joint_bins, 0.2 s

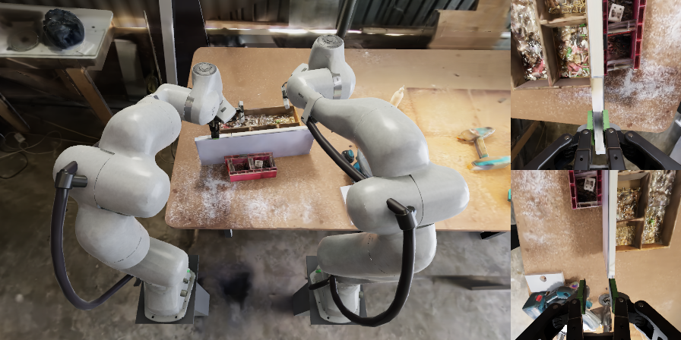R joints -5 -7 17 -123 1 117 -86, 506 -197 310, 1 0 -100, 99 14 1, 35. L joints -19 0 1 -130 0 130 65, 493 148 215, 0 0 -100, -99 -14 0, 13. Camera -186 10 1229, 46 -1 -89, 1 -100 2

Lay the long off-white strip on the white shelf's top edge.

128 128 128 128 128 128 128 100 128 128 128 128 128 128 128 0
